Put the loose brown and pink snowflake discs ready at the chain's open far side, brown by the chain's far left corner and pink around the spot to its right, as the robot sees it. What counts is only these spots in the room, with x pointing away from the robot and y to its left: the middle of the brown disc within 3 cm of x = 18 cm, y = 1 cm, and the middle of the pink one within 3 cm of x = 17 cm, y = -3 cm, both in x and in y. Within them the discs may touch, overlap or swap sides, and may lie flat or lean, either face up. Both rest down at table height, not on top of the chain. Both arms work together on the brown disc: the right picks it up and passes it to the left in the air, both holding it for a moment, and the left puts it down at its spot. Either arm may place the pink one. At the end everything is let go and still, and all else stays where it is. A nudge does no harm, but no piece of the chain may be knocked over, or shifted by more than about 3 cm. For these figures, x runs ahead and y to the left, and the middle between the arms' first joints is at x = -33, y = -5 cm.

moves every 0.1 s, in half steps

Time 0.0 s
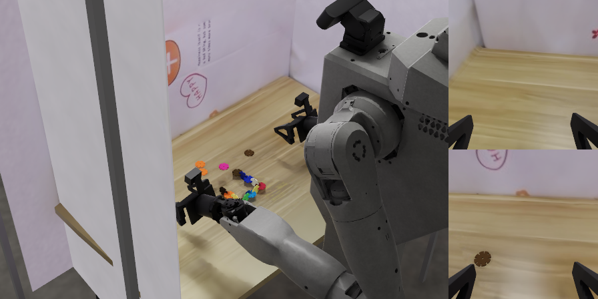C541 R548856699427536558563502577089e667844593 L469851611428532561565500576089e593845510

R473500487499490496466
R448502476499480493465
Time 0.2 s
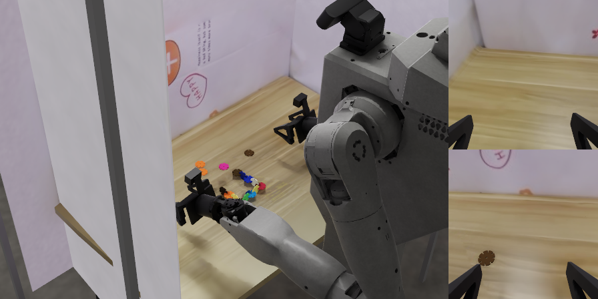C541 R544857697425538555560503580068e666845595 L469851611428532561565500576089e593845510

R430500471499474490477
R436500481501474489500
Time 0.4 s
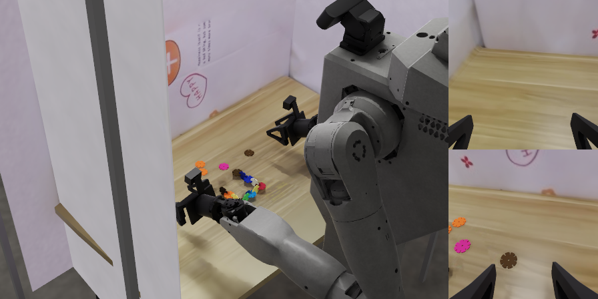C541 R537857693421540547552503585052e665847600 L469851611428532561565500576089e593845510

R438502480501472489500
R449502484502476490500
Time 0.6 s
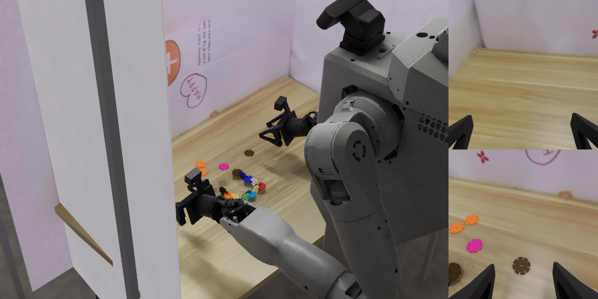C541 R530857690418543539544502590053e663848607 L469851611428532561565500576089e593845510

R449506484502474490500
R443510480500470487500
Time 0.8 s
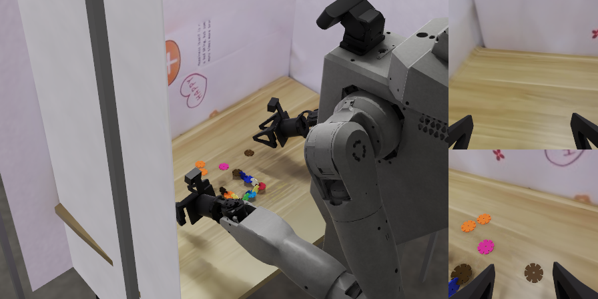C541 R525858687416546530535501594053e662850613 L469851611428532561565500576089e593845510

R460508490501478489500
R461502497502476490500
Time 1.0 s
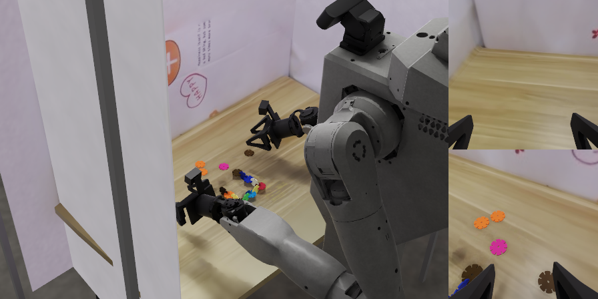C541 R520859685416549523526501596053e660850621 L469851611428532561565500576089e593845510

R455510488501470489500
R448518479500462484500
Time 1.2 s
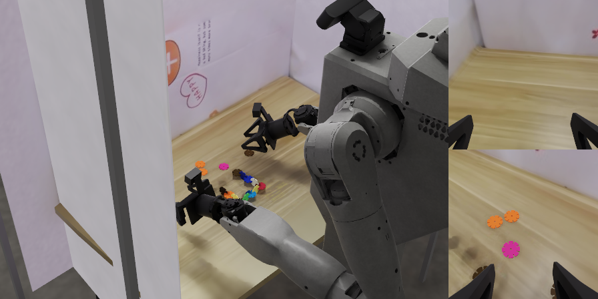C541 R515861680415552511514501599053e658851629 L469851611428532561565500576089e593845510

R455514497502464487500
R462512501502464487500
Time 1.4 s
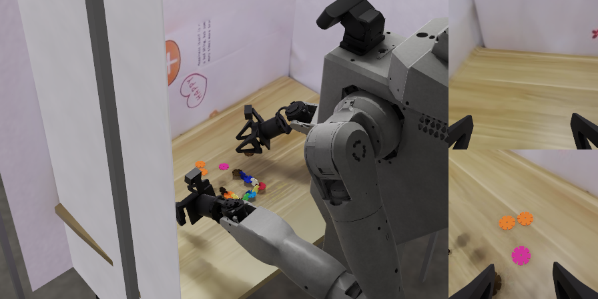C541 R510862678417555500501501600053e655850639 L469851611428532561565500576089e593845510

R466518503503466485500
R470518502501464486500
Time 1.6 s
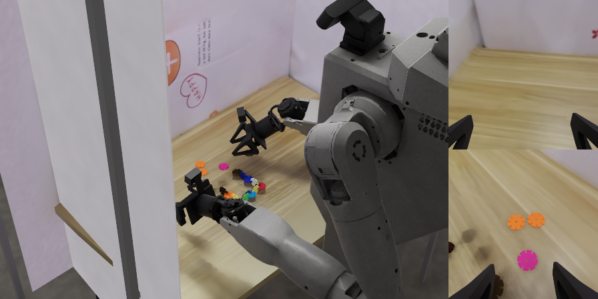C541 R507865676420559489487502599053e652848649 L469851611428532561565500576089e593845510

R474516504501464486500
R481516511501466486500
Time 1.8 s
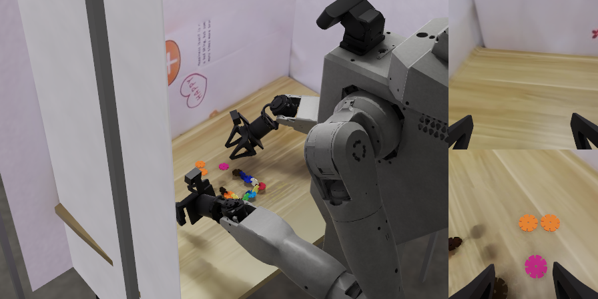C541 R504867674426563477474504596053e649846658 L469851611428532561565500576089e593845510

R482516513502466487500
R486516515502466487500
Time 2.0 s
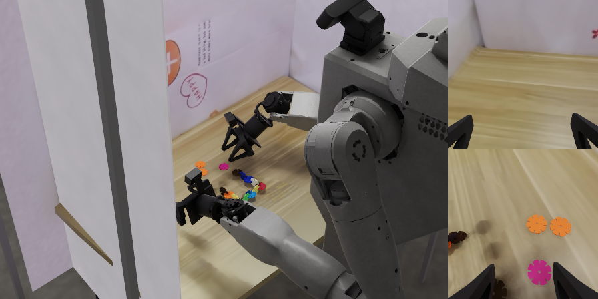C541 R503869673432565467461506592053e645843666 L469851611428532561565500576089e593845510

R490516516502466487500
R494506521502480493500
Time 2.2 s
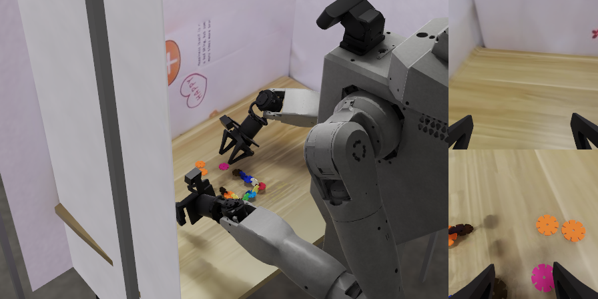C541 R502871673439568459451509587053e641841672 L469851611428532561565500576089e593845510

R495506525
R502512514
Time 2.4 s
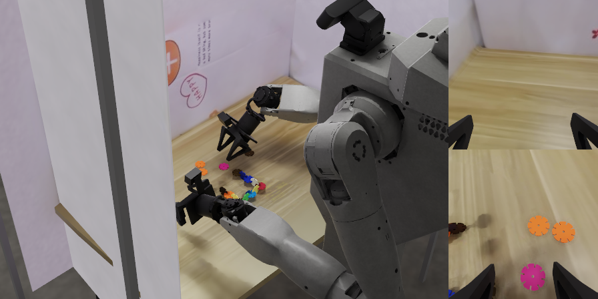C541 R501870675439568459450507586053e640840675 L469851611428532561565500576089e593845510

R507522502
R507522505
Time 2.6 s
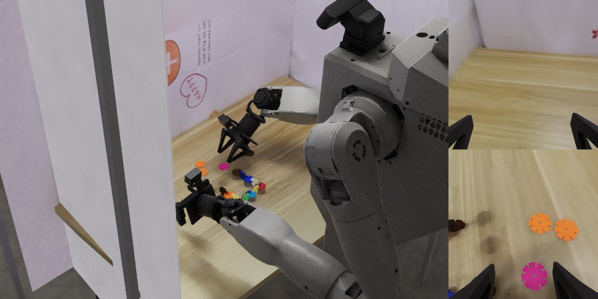C541 R501872675439568459450508586053e640840674 L469851611428532561565500576089e593845510

R505520506
R505518506
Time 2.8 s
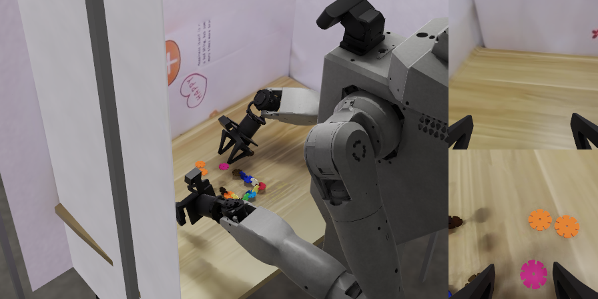C541 R501874675439568459450508586053e640840674 L469851611428532561565500576089e593845510

R504512505
R505508503
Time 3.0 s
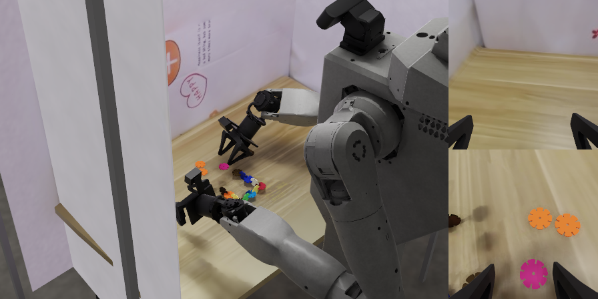C541 R501874675440568459450508586053e640840674 L469851611428532561565500576089e593845510

R504504505
R504502505
R504502505
R504504505
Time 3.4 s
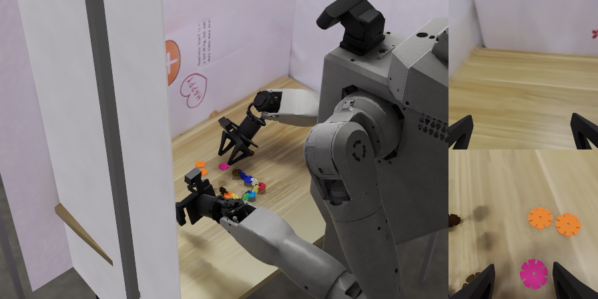C541 R501875675440568459450508586053e640840674 L469851611428532561565500576089e593845510

R503504503
hold
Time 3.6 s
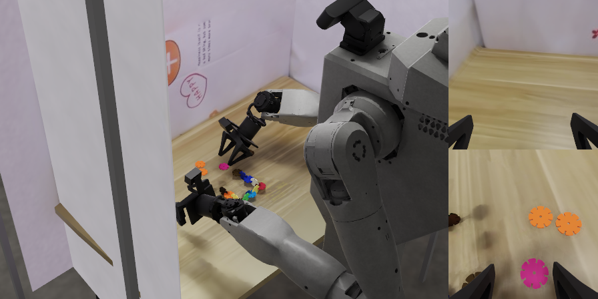C541 R502875675440568459450508586053e640840674 L469851611428532561565500576089e593845510

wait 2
R497508505
R495518510
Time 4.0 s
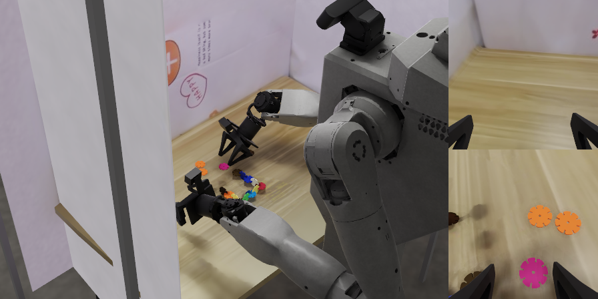C541 R502876676440568459451508587053e640840674 L469851611428532561565500576089e593845510

R496528511
R495528504
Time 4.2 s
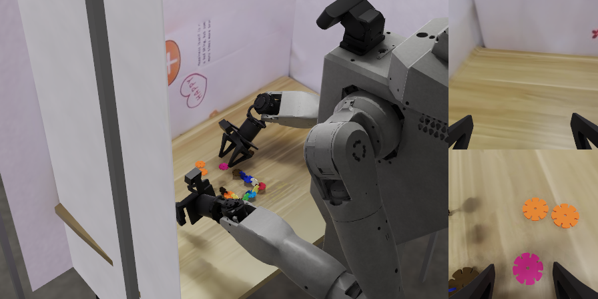C541 R502879677440569460451508587053e640840673 L469851611428532561565500576089e593845510

R496516498
R496512498
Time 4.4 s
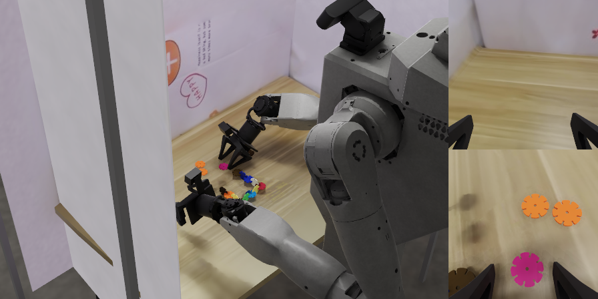C541 R501881677440569459451508587053e640841673 L469851611428532561565500576089e593845510

R497512500
R497516500
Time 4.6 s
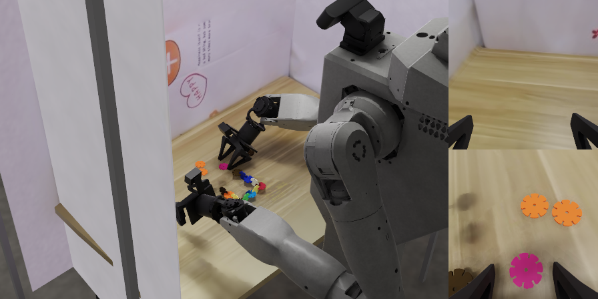C541 R501882677440569460451508587053e639841673 L469851611428532561565500576089e593845510

R499512498
R499508498
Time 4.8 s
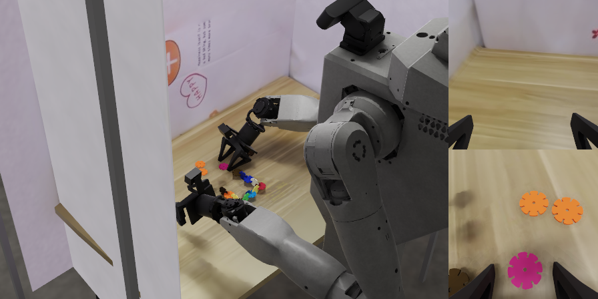C541 R501883677440569460451508587053e639841673 L469851611428532561565500576089e593845510

R499508498
R499512498
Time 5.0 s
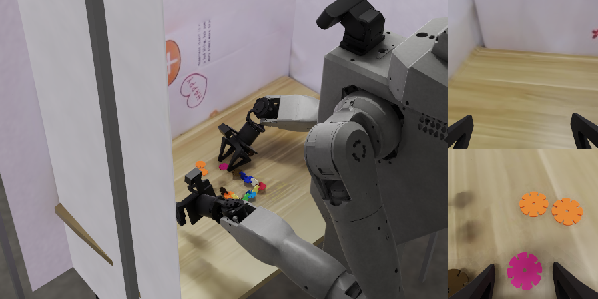C541 R501883677439568459450507587053e639841672 L469851611428532561565500576089e593845510

R500514500
R502514499
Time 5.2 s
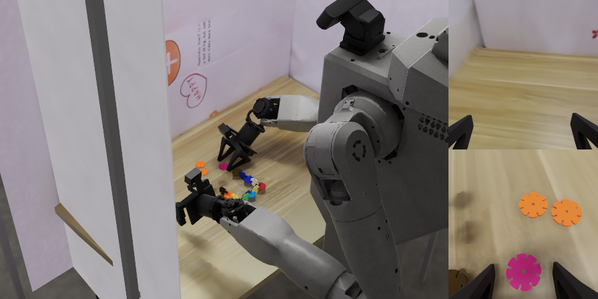C541 R501883677439568459450507586053e639841672 L469851611428532561565500576089e593845510

R502512499
R502512499
R502512499
R502512499
R502512499
R502512499
R502512499
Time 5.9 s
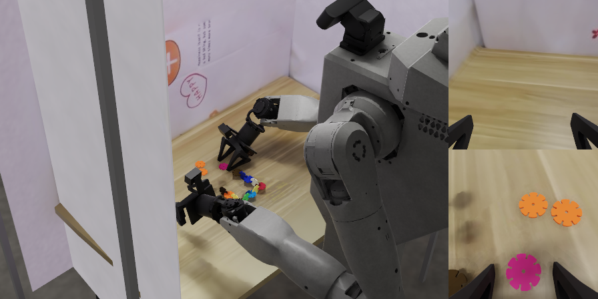C541 R501883677439568459450507586053e639841672 L469851611428532561565500576089e593845510

R502512499500502497474
R502512499500502497474
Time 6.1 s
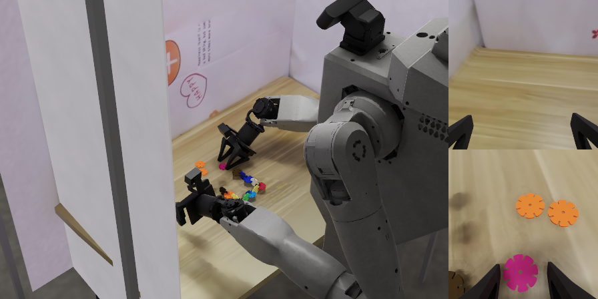C541 R500883678439568459450507587037e639841672 L469851611428532561565500576089e593845510

R503512495500500497484
R501512502
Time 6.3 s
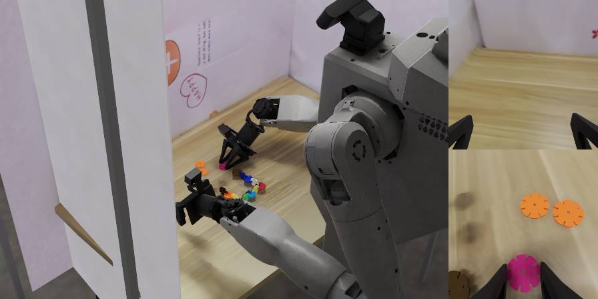C541 R501883677439568459450508586030e639841672 L469851611428532561565500576089e593845510

R501512502
R501512502
R501500502502502499507
R501486502
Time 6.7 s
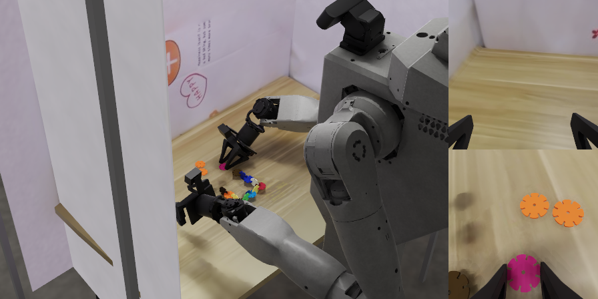C541 R501883677439568459451508587030e639841672 L469851611428532561565500576089e593845510

R497466479502504496500
R492448454503506495500
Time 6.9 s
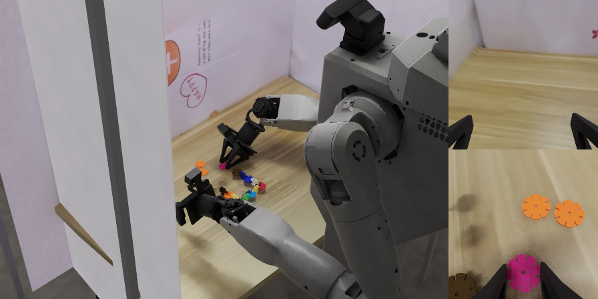C541 R501880675440570461453508588030e639841672 L469851611428532561565500576089e593845510

R486456432503506497500
R487476430502504499500
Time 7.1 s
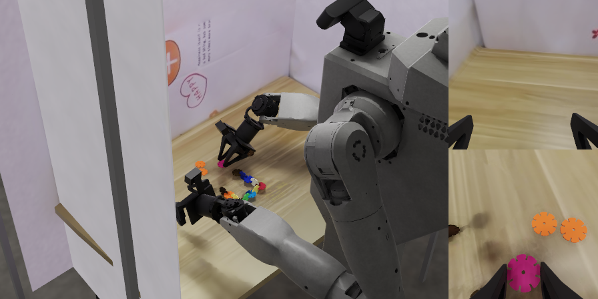C541 R499875670439571464455506589030e639842670 L469851611428532561565500576089e593845510

R489496430499502496500
R494512450499504496500
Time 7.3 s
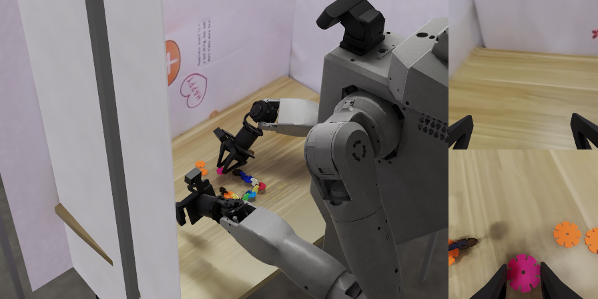C541 R499876663441572464456508589030e638844667 L469851611428532561565500576089e593845510

R494514468
R496516477502504499500
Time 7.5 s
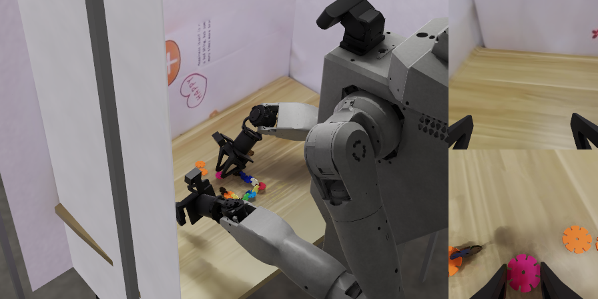C541 R498877661440572466457507590031e638845665 L469851611428532561565500576089e593845510

R497514479
R497510481
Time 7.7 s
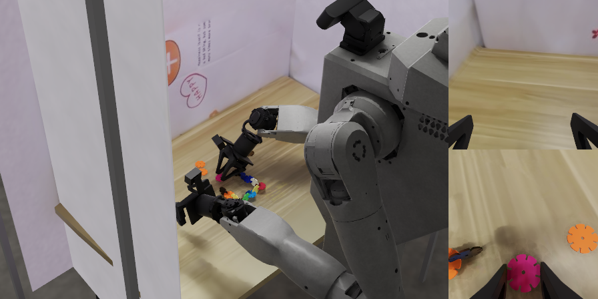C541 R498879659440573467458507590030e638845663 L469851611428532561565500576089e593845510

R496508483499500498500
R497510487
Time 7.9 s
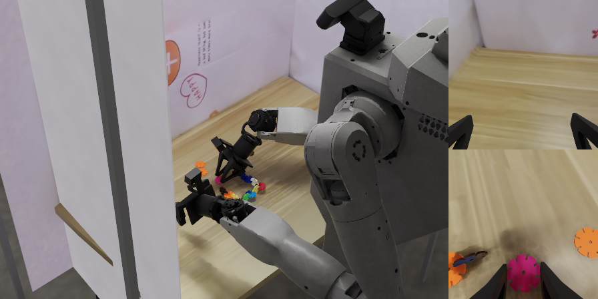C541 R498879658441573466458507590030e637846663 L469851611428532561565500576089e593845510

R498508489502502499500
R499510493
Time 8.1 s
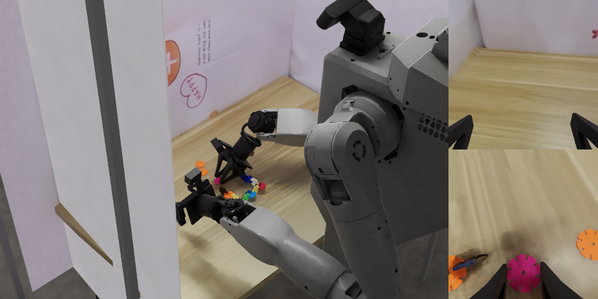C541 R497880657440573467459507591030e637846662 L469851611428532561565500576089e593845510

R500512494
R500508497
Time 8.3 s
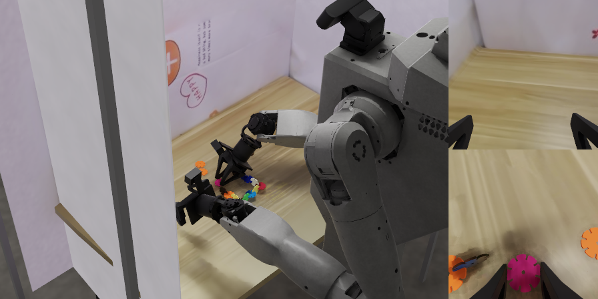C541 R498881657441574468459507591030e637846661 L469851611428532561565500576089e593845510

hold
hold
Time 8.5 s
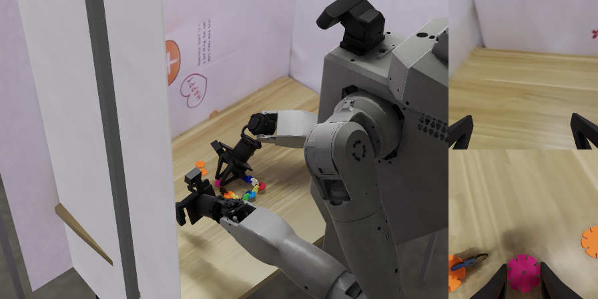C541 R498881657441574468459507591031e637846661 L469851611428532561565500576089e593845510

hold
R499488498500500500524
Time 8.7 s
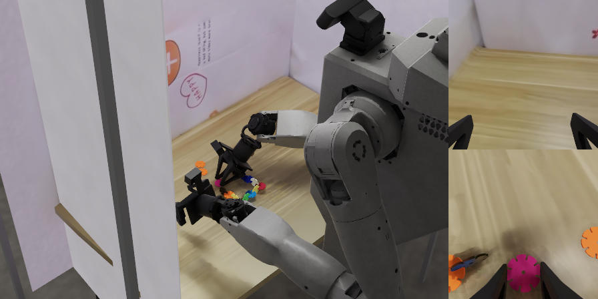C541 R498881657441574468459507591034e637846661 L469851611428532561565500576089e593845510

R499476498500500500524
R513460521498514501517
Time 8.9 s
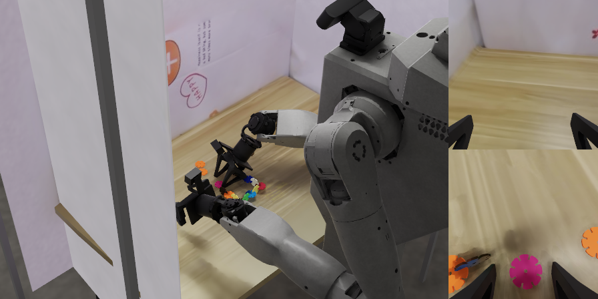C541 R498879657441574468460507591052e638846661 L469851611428532561565500576089e593845510

R523446541498528504500
R536458556498530504500
